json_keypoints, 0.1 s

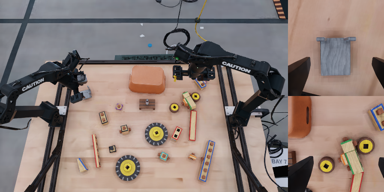R 158 -207 192, 15 3 -99, -3 -100 -3, 78. L 151 332 79, 6 -25 -97, -96 -26 1, 74. Camera -298 -4 1021, 41 1 -91, 0 -100 -1
{"right": {"points": [140.3, -209.9, 310.9, 159.5, -157.6, 193.7, 156.8, -255.9, 190.8]}, "left": {"points": [144.0, 362.5, 194.7, 106.0, 320.0, 79.1, 196.6, 344.9, 78.3]}}

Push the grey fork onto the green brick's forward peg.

{"right": {"points": [138.7, -209.4, 309.2, 157.4, -158.2, 191.8, 155.5, -255.5, 189.4]}, "left": {"points": [143.9, 362.5, 194.6, 106.0, 320.0, 79.0, 196.6, 344.9, 78.4]}}
